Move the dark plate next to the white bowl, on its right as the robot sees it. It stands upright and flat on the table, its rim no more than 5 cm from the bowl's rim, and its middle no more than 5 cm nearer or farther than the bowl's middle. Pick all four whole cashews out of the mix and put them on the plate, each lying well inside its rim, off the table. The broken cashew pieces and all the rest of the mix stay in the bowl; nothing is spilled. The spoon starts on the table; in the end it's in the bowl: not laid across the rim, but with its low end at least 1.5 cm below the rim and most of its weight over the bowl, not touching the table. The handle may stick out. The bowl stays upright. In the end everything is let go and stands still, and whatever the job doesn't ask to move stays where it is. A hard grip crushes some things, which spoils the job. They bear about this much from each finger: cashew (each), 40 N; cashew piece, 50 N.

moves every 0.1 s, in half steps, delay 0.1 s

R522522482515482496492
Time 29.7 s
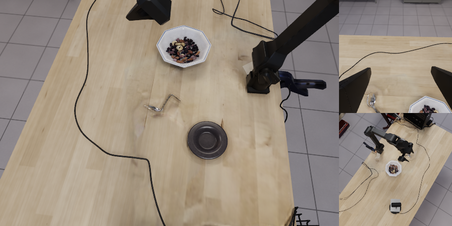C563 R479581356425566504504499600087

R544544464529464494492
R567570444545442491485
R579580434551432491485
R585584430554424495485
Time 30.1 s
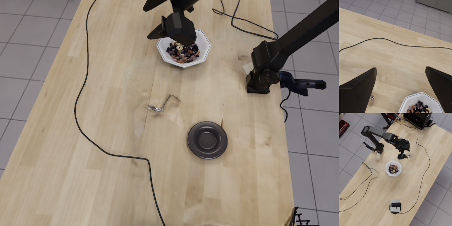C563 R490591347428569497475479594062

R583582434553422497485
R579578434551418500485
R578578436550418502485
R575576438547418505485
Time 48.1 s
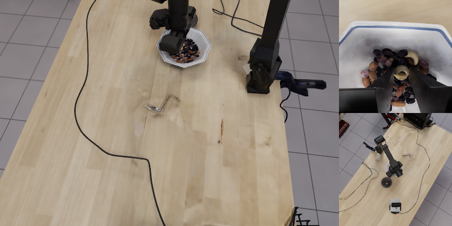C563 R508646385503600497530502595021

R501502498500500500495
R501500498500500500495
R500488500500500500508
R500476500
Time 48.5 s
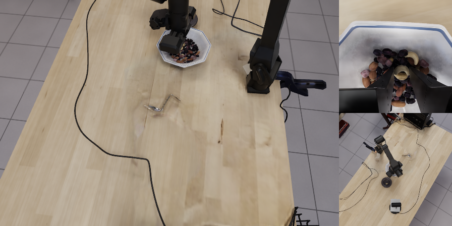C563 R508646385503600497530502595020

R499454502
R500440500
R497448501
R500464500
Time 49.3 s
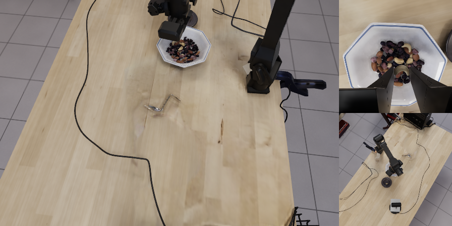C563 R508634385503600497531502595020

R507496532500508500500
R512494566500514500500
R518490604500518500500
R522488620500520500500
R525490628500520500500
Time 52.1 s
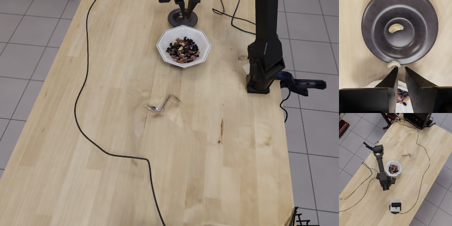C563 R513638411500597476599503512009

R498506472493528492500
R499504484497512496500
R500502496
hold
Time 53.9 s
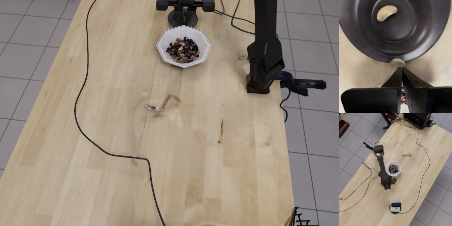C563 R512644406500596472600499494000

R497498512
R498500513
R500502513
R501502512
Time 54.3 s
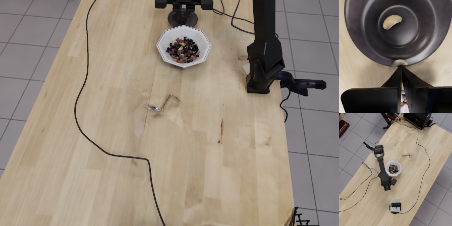C563 R511644408499596472600499494000

R499502511
R499502511
R500502509
R500500509
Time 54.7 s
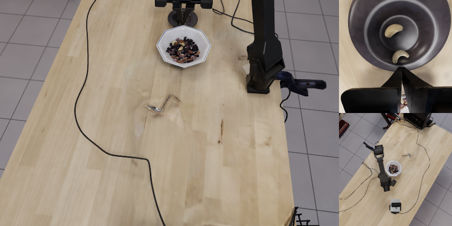C563 R511644410499596471600499494000

R500500509
R500504509
R500504509
R501504507
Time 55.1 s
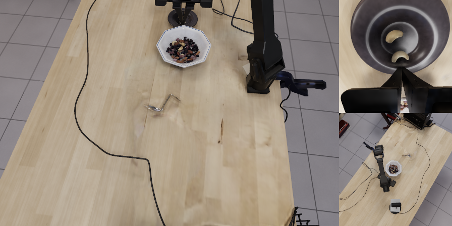C563 R511644412499596471600499494000

R502504510
R500504509
R500504509
R501504507
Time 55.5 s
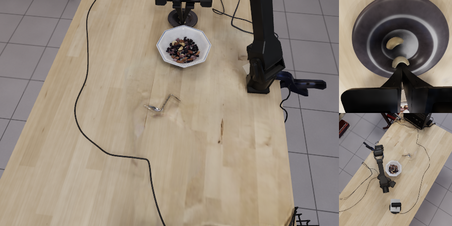C563 R511645414499596471600499494000

R501502503
hold
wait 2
R499500502500500500527
R500500500501500498527
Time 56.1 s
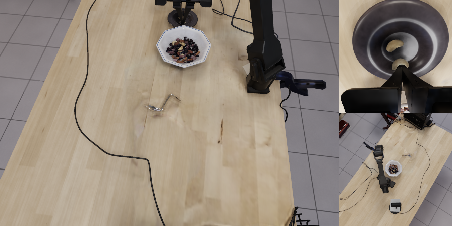C563 R511646414499596471600499494003

R500470500506488501522
R500442500509478504500
R497424474518454509500
R496424445522436509500
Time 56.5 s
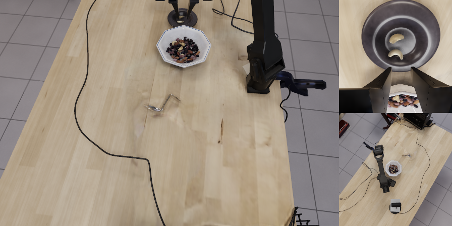C563 R511638414500597475600501505027

R494464408522424506500
R491498391522422506500
R492514398518430504500
R491512413514438503500
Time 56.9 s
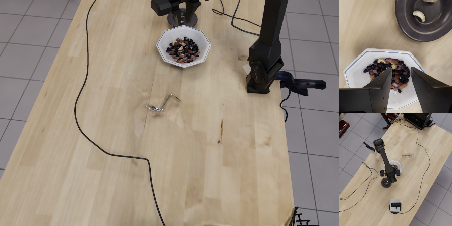C563 R510632396503599490584503554027

R496508445510458503500
R496506462507474504500
R498502486504490502500
R501500494
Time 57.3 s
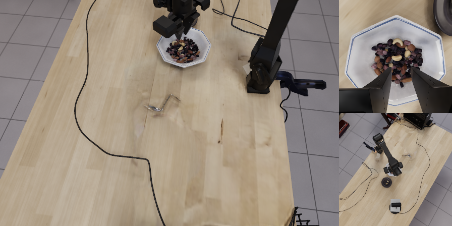C563 R510633385503600497567501574027

hold
hold
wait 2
R497528501
R496556500
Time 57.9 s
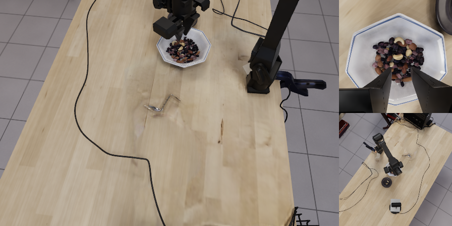C563 R510634385503600497566500575027

R496558498
R498546499
R497530501
R500520500
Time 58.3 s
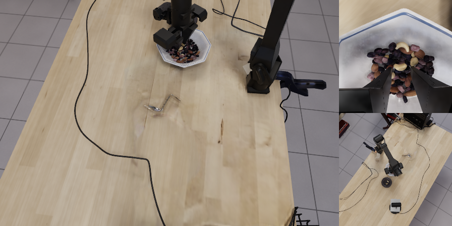C563 R509644384503600497566500575027

R500508500500500500495
R501504498500500500495
R501502498500500500495
R503502499500500500495
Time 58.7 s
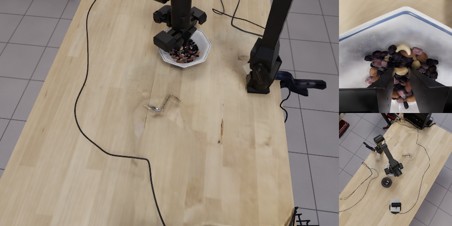C563 R509645384503600497566500575021

R500500500500500500495
R500500500500500500495
R499500502500500500495
R500500500500500500495
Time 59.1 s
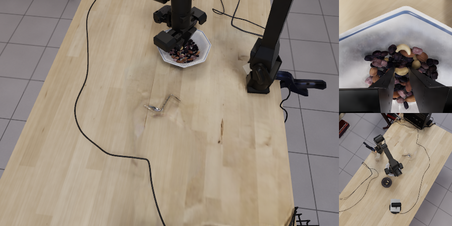C563 R509645384502600497566500575018

R500488500500500500508
R501476498
R499454502
R500440500
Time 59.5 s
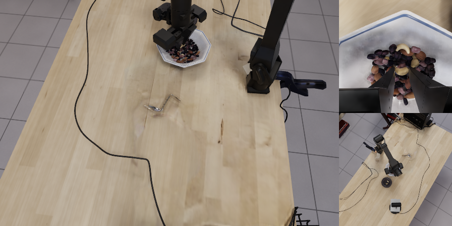C563 R509642385502600498566500575018

R499448502
R499464502
R499482502
R500494500
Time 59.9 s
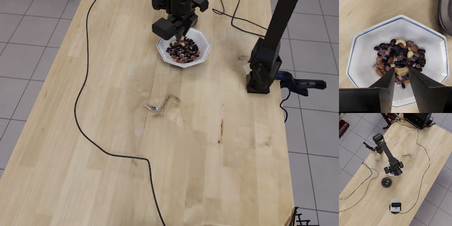C563 R509634385503600497566500575018

hold
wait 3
R507496532500490500500
R511494563500482500500
R515490601500470500500
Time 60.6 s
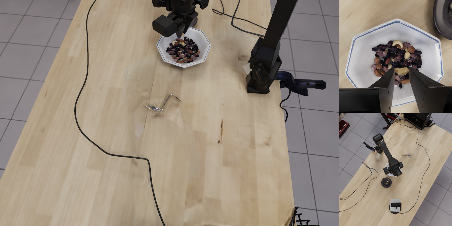C563 R510633389502600497563501577018

R518490618500464500500
R521492626500458500500
R521496621500456500500
R515520592500466500500
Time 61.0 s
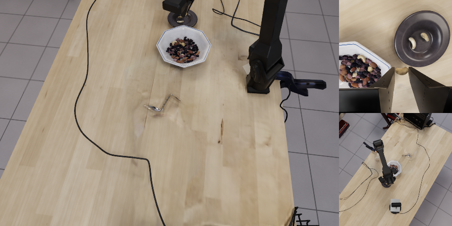C563 R513631411502600496542503591018

R511544563500476500500
R505558527498488499500
R502556510
R500544500
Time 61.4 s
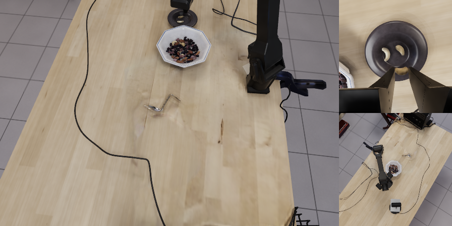C563 R515640422502600495528504596018

R500530500
R500514500
R500504500
hold
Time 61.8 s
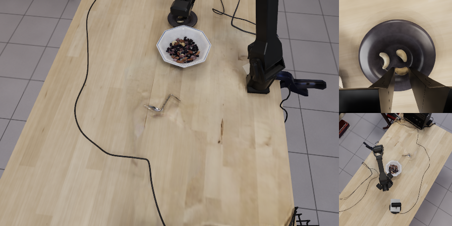C563 R515645422502600495528504596018

hold
R500500500500500500514
R500500500500500500509
R500468500508490502500
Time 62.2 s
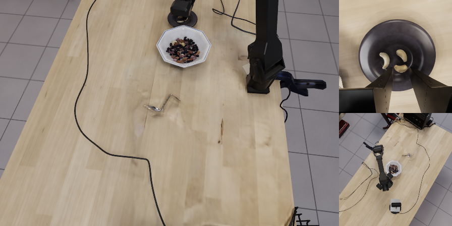C563 R515645422502600495528504596028

R498434499514478503495
R489426459525452503494
R482438422533432505486
R473474391533420505500
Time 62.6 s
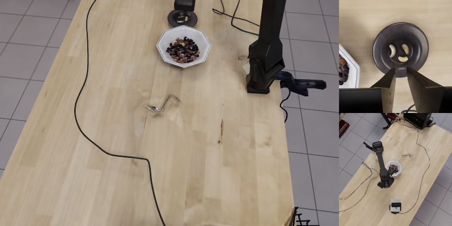C563 R515635420500600504513496599016

R473500382531420504500
R476514386528428502500
R478512400524436501500
R484506432517454502500
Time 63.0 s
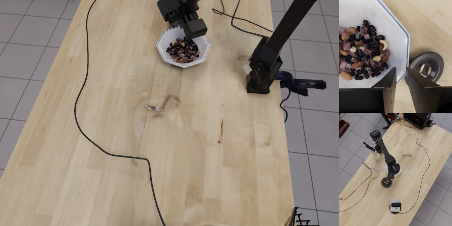C563 R509633395486596523455473585014

R491504455513468502500
R495502482506486501500
R498502495
hold
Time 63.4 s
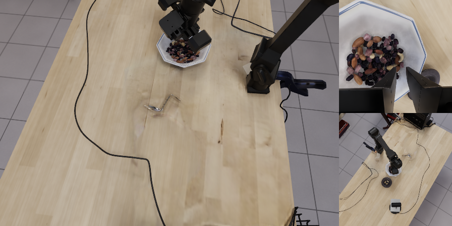C563 R507634387481595526440467573014

hold
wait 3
R494524508
R485546517
R485552517
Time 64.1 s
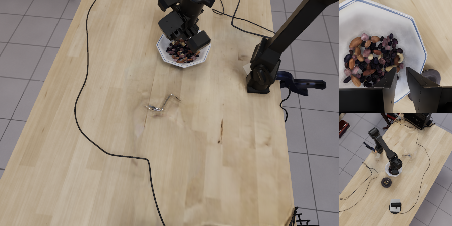C563 R507636388481594527440467573014

R489544514
R494530508
R497522505
R500514500
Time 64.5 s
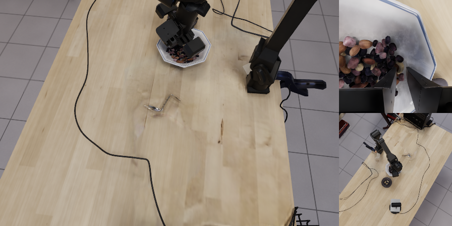C563 R505644391481594527440467573014

R502510496
R504508495498500499492
R504508495498500499492
R504506497
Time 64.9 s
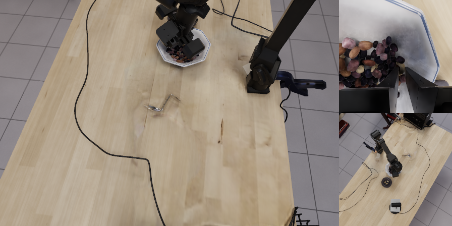C563 R505645391480594527440466573008

R504504497
R504504497
R503504499
R505492494
R507480490
R512458484
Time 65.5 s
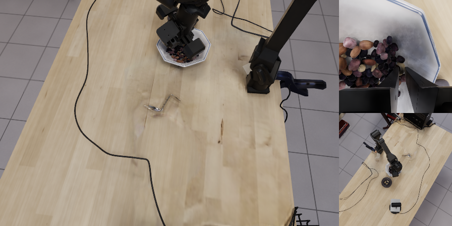C563 R505645391480594527440467573007

R514440480
R513450482500500500506
R510466489500500500505
R504484495500500500505
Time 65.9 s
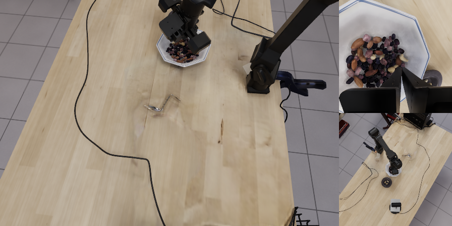C563 R508635387481595526440467573001

R500500500500500500505
R500500500500500500505
R503498499500500500505
R501498498500500500505
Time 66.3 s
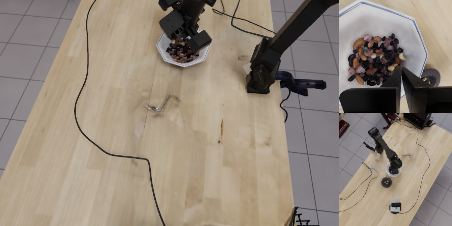C563 R508634387480594526440467573001

R500500500500500500505
R500500500500500500505
R500500500500500500505
R499500502492520503513
R497500501485540508513
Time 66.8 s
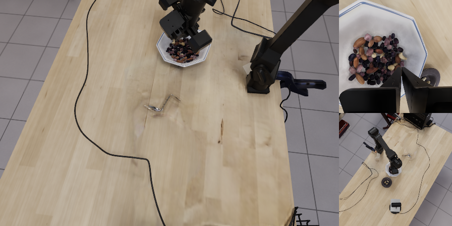C563 R508633387481595526441467574005

R495500502477562511506
R495502502473576514500
R495500502473582514500
R495502502472582511500
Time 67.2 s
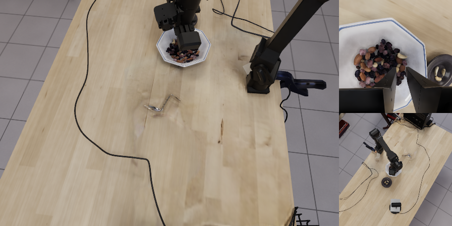C563 R507633387485597521483477596014

R495500502474584507500
R495500502477584506500
R493502501478584505500
R495502502479584503500
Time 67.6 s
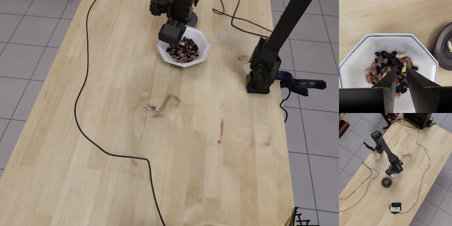C563 R505633388491599514540491591014

R495500502481586502500
R495500502481588502500
R495502502483586498500
R495500502484586497500
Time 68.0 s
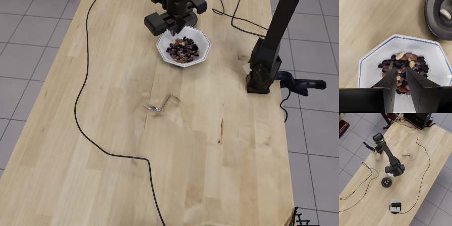C563 R504634388497600506585499552014

R495500502488576497500
R495502502491568496500
R496502500493546496500
R500500500495532497500
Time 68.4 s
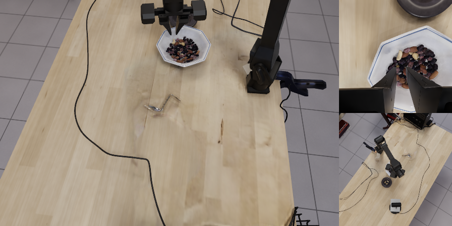C563 R503634389503600500600497505014

R500500500496514498500
hold
hold
hold
